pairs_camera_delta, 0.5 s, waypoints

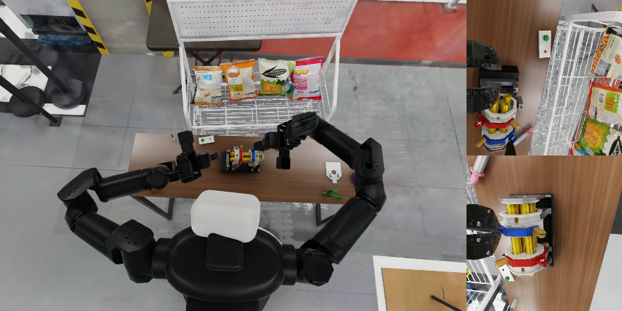R 99 -31 1266, -51 20 84, -86 -14 -49, 0. L -92 -3 1219, 30 -17 94, 94 -14 -32, 20. Camera 1327, -1 -35 -94

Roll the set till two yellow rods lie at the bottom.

R: position x=+1 y=-8 z=+5 rotation rx=-2.2 ry=-0.2 rz=-0.1 | L: rotation rx=+0.1 ry=+0.1 rz=+0.0 grip=+1
